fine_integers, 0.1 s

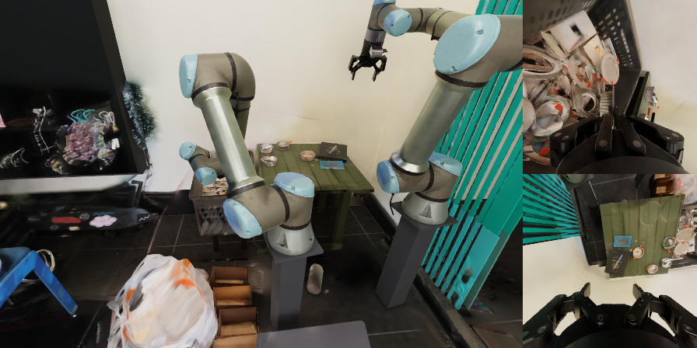R 460 -231 420, 30 -11 -95, 34 94 0, 88. L 547 371 -7, 45 -65 -61, 35 -50 79, 5. Camera -581 531 603, 84 -23 -49, -26 -96 0
45977,-23120,42037,4886,27837,-764,8755,54739,37082,-696,21497,6751,3272,493

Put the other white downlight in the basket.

45966,-23123,42040,4900,27829,-770,8760,54482,37480,-2821,21483,6772,3263,35
